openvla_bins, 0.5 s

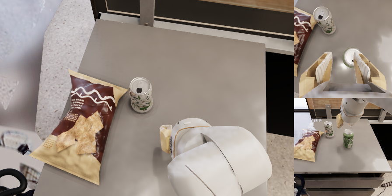R 70 67 615, -7 -13 99, 99 -8 6, 44. Camera 752, 1 -46 -89

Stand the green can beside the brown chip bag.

145 140 124 126 127 124 189
